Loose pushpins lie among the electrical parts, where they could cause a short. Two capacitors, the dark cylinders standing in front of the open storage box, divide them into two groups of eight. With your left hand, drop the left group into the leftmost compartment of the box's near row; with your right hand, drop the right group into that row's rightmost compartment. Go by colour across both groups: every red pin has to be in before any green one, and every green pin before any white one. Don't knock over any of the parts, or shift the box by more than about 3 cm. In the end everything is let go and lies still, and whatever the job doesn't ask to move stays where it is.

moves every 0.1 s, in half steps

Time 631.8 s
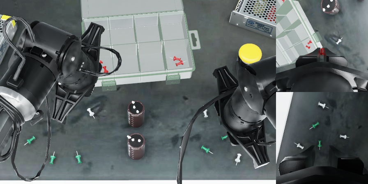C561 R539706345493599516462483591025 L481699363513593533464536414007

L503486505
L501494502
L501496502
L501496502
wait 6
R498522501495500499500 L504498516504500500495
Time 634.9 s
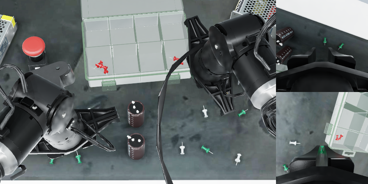C561 R526702368486594531462467586007 L477703336508598519406514468026

R494470510510498506494 L498524485491504505500
R493470508509498504494 L499524487491504505500
R493474508509500504494 L499524487491504505500
R496480505506500503494 L500522488491502505500
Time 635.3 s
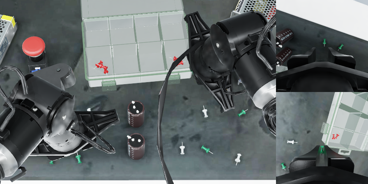C561 R526699369485593534462463585007 L477704335508598518406513469026

R497490502 L500520491493502504500
L498514492495500503500
L497508495
L498504497
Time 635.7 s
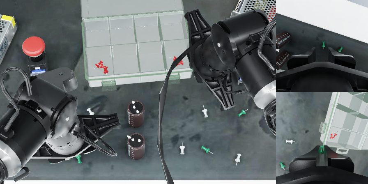C561 R525698370485593535462462585007 L477706334507598516406511469026

hold
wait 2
R492500514503500501494 L500520500495500503500
R485500527505500501494 L500542500490500506500
R471504554510498506494 L500546500488500507500
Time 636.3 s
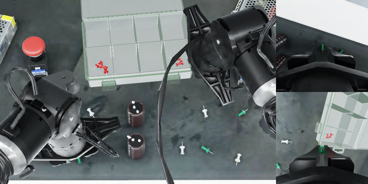C561 R524696373483591537463459583007 L477710334504599512405508469026

R461512573513498506494 L500538500490500506500
R465526564509498504494 L500524500493500504500
R473536545 L501514502
R485524522500498500514 L501512502497500502474
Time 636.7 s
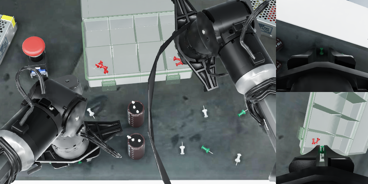C561 R519701382481589541463455582008 L476713334503600509405505468019

R493508511503500501512 L501510502498500501474
R500474500505498501509 L504490511505500497489
R504452495508498502500 L506470522510500494494
R533434470508494498500 L510442561522504490494
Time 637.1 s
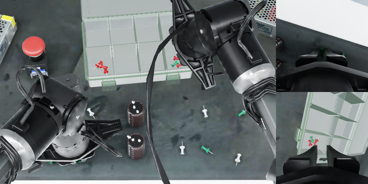C561 R519700382481589542463454581018 L477712335503599511405507469007

R562426444504490491500 L514414598533508486494
R588460424495486482508 L517412626538512485494
R606498419487484477508 L514422637539514487494
R610542414477482476505 L511446620533514493494
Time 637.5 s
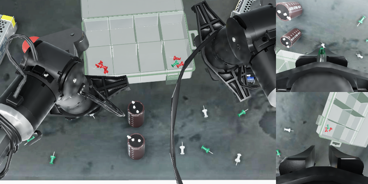C561 R531693369485591537453460578025 L480701354511595528404518478007

R608564415472482475500 L511460600528514496494
R589562431476482479500 L508468562519508496494
R570554444479484484500 L502470536514504497494
R543536466487490489500 L499468519511502496494
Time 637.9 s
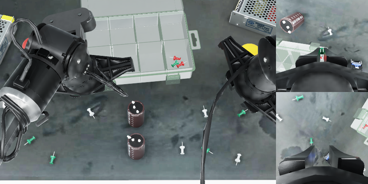C561 R544700358491596526442474577026 L482701362513594532403519483007

R522522483492494493500 L497466515511500496494
R510516494494498497500 L497466515511500496494
R510514497 L499466514510500494494
R509514495 L498470513509500495494
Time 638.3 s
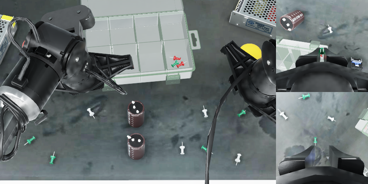C561 R545701357492596525440475576026 L482700363513593533403519484007

R509516495 L500476509507500496494
R509514495 L503482505505500497494
R507514496 L504488502
R504512495 L503494501
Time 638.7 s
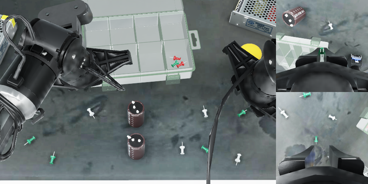C561 R546701357492597524440476577026 L481698364514593535403521484007

R502510496 L503496501
R501506497
hold
hold
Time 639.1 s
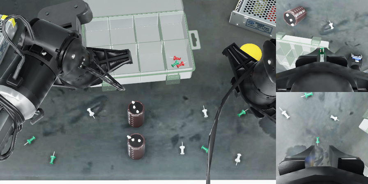C561 R546702357492597523440477577026 L482697364514592535404521484007

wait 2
R500522500495500499500 L502500515504500500494
R499542503491500496500 L504500532506500499494
R501550502489500497500 L510504561511502499494
R500550500489500497500 L509516585514506501494
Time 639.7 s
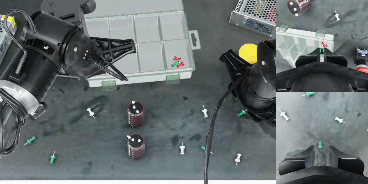C561 R547709357494598517440483578026 L484695371517590541404524486007

R499538503492500498500 L504534571509508504494
R498530504495500499500 L501546550504510507494
R498522504496500498496 L498532524501508506514
R498518504497500499500 L498512513502504503512
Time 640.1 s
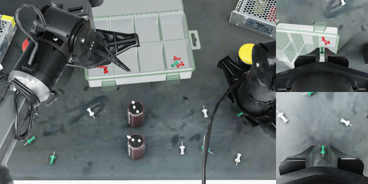C561 R547713356495599513440487579024 L484702378516590541403522491014

R498514504497500499476 L493472499507504501508
R499512503497500499477 L487442494512504500500
R493494508504498500491 L457440453506524515500
R488476511510494501494 L429446416500542528500
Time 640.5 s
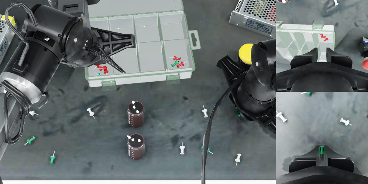C561 R547713357495599513440487579007 L481696374516589542402518500018

R467446530522472502494 L410488390492564542508
R445418552534448499494 L404528380484578548508
R422408570541428495494 L405564377477584548500
R410414577543420491494 L407582378470586545500
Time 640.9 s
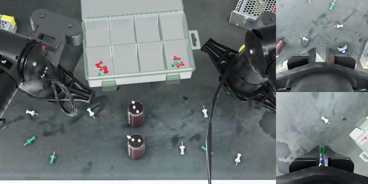C561 R539703365490596527421476556007 L465697354509595529409497541026

R420442566537426488494 L424574398472578536500
R432460555531434485494 L439564417476570527500
R457472534520458491494 L463544447484544516500
R476476518514478497494 L480530470489522509500
